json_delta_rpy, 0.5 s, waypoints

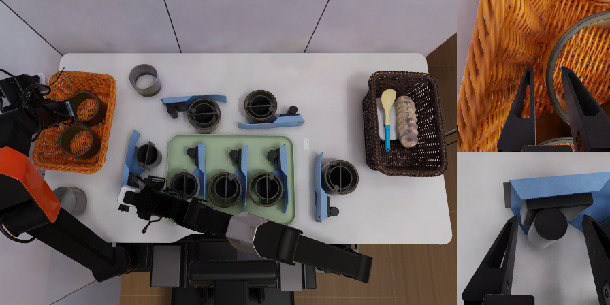R 204 271 52, 33 76 -56, 94 -29 16, 50. L 430 485 66, 45 11 -89, 23 -97 0, 22. Camera 145 4 847, 20 1 -98, 1 -100 -1

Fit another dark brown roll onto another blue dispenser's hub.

{"right": {"position": {"x": 0.4, "y": 0.3, "z": -6.3}}, "left": {"position": {"x": -0.4, "y": -0.2, "z": -1.9}, "rotation": {"roll": 0.0, "pitch": -0.1, "yaw": 0.0}, "grip": 0.24}}
